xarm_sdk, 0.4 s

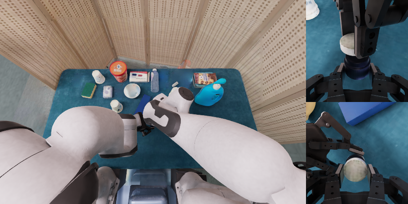R 340 -28 108, -12 32 -94, 68 -66 -31, 37. L 327 1 53, 23 -67 -70, -94 -33 1, 37. Camera 150 -13 871, 37 1 -93, 6 -100 1
right.set_servo_cartesian([340.0, -27.6, 107.9, -161.6, -8.3, 43.1])
right.set_gripper_position(366)
left.set_servo_cartesian([327.2, 1.1, 52.9, 179.2, -45.4, -69.9])
left.set_gripper_position(370)

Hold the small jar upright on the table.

right.set_servo_cartesian([342.9, -35.9, 132.2, -160.7, -7.2, 41.2])
right.set_gripper_position(2)
left.set_servo_cartesian([331.5, -0.6, 32.6, 179.3, -45.1, -70.0])
left.set_gripper_position(0)
